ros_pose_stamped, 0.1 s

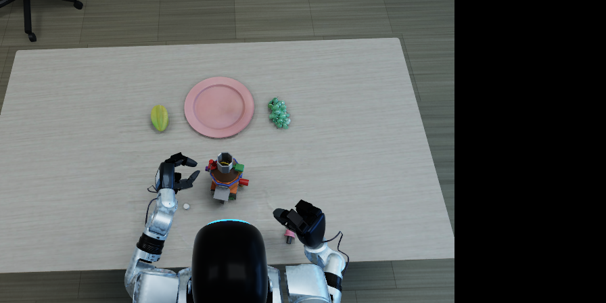R 178 -122 207, 32 93 -16, 10 14 99, 24, tips -52 67 119, -49 97 126, -62 41 42. L 325 93 154, 34 -84 -43, 94 34 7, 13, tips 5 78 130, 4 94 126, 45 43 58. Camera -10 0 1082, 38 0 -92, -4 -100 -1
right_pose: {position: {x: 0.1783, y: -0.1217, z: 0.2072}, orientation: {x: 0.143, y: 0.749, z: 0.641, w: 0.090}}
right_gripper: {position: 0.0243}
right_thumb: {thumb_x: -0.0516, thumb_y: 0.0666, thumb_z: 0.1190}
right_index: {index_x: -0.0495, index_y: 0.0971, index_z: 0.1262}
right_middle: {middle_x: -0.0622, middle_y: 0.0408, middle_z: 0.0419}
left_pose: {position: {x: 0.3250, y: 0.0930, z: 0.1538}, orientation: {x: 0.502, y: 0.681, z: -0.280, w: 0.453}}
left_gripper: {position: 0.0127}
left_thumb: {thumb_x: 0.0049, thumb_y: 0.0780, thumb_z: 0.1297}
left_index: {index_x: 0.0043, index_y: 0.0941, index_z: 0.1264}
left_middle: {middle_x: 0.0455, middle_y: 0.0429, middle_z: 0.0583}

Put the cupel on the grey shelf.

right_pose: {position: {x: 0.1783, y: -0.1216, z: 0.2074}, orientation: {x: 0.143, y: 0.749, z: 0.641, w: 0.090}}
right_gripper: {position: 0.0313}
right_thumb: {thumb_x: -0.0516, thumb_y: 0.0667, thumb_z: 0.1189}
right_index: {index_x: -0.0493, index_y: 0.0964, index_z: 0.1261}
right_middle: {middle_x: -0.0622, middle_y: 0.0408, middle_z: 0.0418}
left_pose: {position: {x: 0.2994, y: 0.1234, z: 0.1386}, orientation: {x: 0.637, y: 0.637, z: -0.191, w: 0.390}}
left_gripper: {position: 0.0320}
left_thumb: {thumb_x: 0.0057, thumb_y: 0.0728, thumb_z: 0.1312}
left_index: {index_x: 0.0055, index_y: 0.0983, index_z: 0.1279}
left_middle: {middle_x: 0.0454, middle_y: 0.0429, middle_z: 0.0582}
